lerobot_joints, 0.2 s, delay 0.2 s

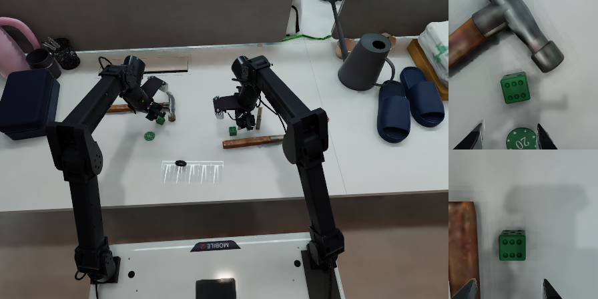R joints 21 134 127 -78 -12 -73, 434 -105 67, -3 23 -97, 100 7 -2, 49. L joints -11 127 116 -63 5 26, 485 192 71, 20 -14 -97, -61 -79 -1, 39. Camera -108 -36 842, 49 -1 -87, -6 -100 -2
{"right_j1.pos": 20.9, "right_j2.pos": 133.6, "right_j3.pos": 126.5, "right_j4.pos": -77.7, "right_j5.pos": -12.5, "right_j6.pos": -73.4, "right_grip.pos": 56, "left_j1.pos": -11.4, "left_j2.pos": 126.9, "left_j3.pos": 115.6, "left_j4.pos": -62.6, "left_j5.pos": 5.2, "left_j6.pos": 26.2, "left_grip.pos": 45}

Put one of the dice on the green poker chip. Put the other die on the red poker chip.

{"right_j1.pos": 20.8, "right_j2.pos": 133.6, "right_j3.pos": 127.5, "right_j4.pos": -78.3, "right_j5.pos": -13.5, "right_j6.pos": -73.6, "right_grip.pos": 56, "left_j1.pos": -11.4, "left_j2.pos": 126.4, "left_j3.pos": 115.3, "left_j4.pos": -62.4, "left_j5.pos": 5.4, "left_j6.pos": 25.3, "left_grip.pos": 45}
